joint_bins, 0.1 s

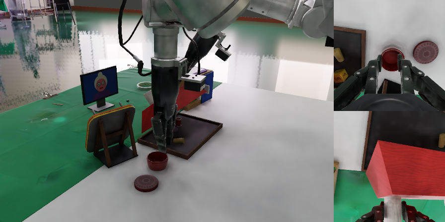R joints 27 6 -109 98 13 -73 -80, 452 -54 146, 47 25 -84, -21 96 17, 31. L joints -54 -39 154 -90 -50 78 37, 313 209 74, 2 0 -100, -14 99 0, 30. Camera -96 820 501, 50 -76 -40, -84 -55 0

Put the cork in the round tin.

147 126 130 108 134 117 126 0 126 136 129 131 130 130 123 64
